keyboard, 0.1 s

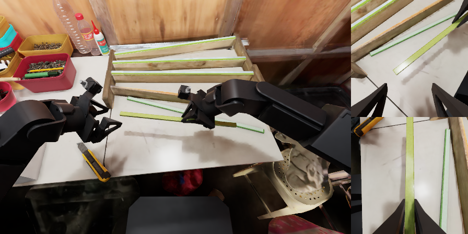R 32 426 253, -65 76 7, 11 0 99, 13. L -181 379 229, 49 72 49, 70 1 -71, 65. Base. Camera 535, 0 85 52, 100 0 0

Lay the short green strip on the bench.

R> d10 f8 w4 e1 x13 L> a4 f4 s3 q5
